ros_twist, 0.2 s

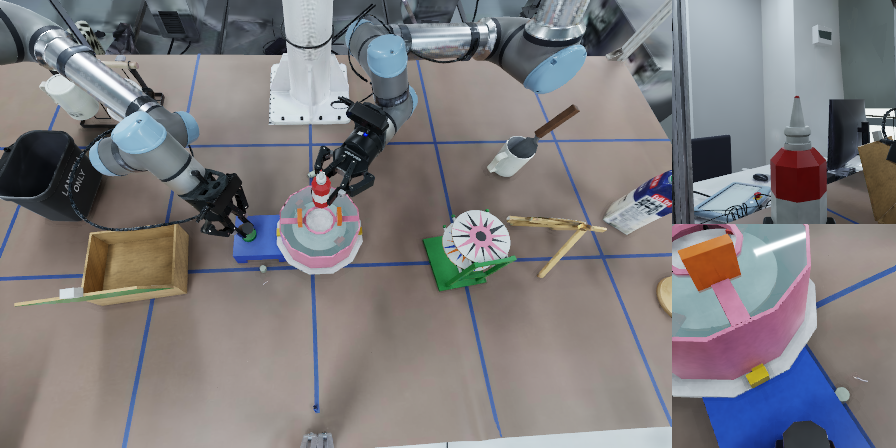R 526 -172 98, 24 44 -87, 88 -48 0, 28. L 525 19 252, 78 -63 -3, -63 -78 -2, 37. Camera 852 -1 823, -41 6 -91, 6 100 4

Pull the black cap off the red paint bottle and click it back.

right_twist: {linear: {x: 0.000, y: 0.001, z: -0.007}, angular: {x: 0.00, y: 0.00, z: 0.00}}
right_gripper: {position: 0.000}
left_twist: {linear: {x: 0.000, y: 0.000, z: 0.000}, angular: {x: 0.00, y: 0.00, z: 0.00}}
left_gripper: {position: 0.000}
